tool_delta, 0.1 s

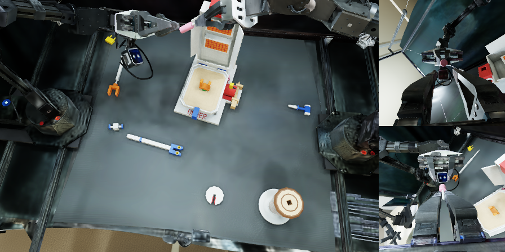R 28 447 430, -86 46 23, 50 66 56, 4. L -37 481 450, 86 -30 -43, 51 66 56, 26. Camera 802, 1 93 38, 100 -1 0

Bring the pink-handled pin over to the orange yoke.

R500500500500500500496 L501500515500500500499
